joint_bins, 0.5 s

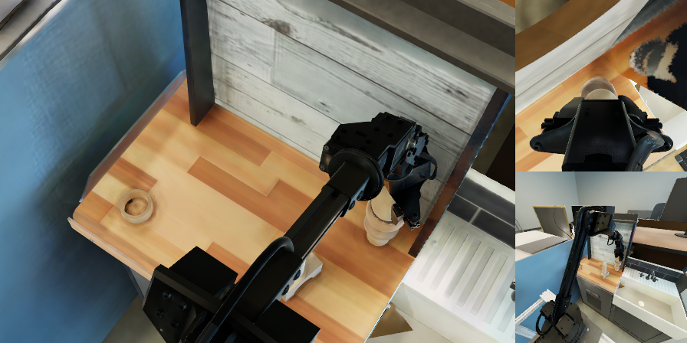R joints 2 35 -12 -8 57 38, 436 -8 121, 17 -12 -98, -53 -85 1, 39. Camera 83 -78 844, 36 26 -90, 59 -81 0

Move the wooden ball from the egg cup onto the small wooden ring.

170 104 162 135 130 117 125
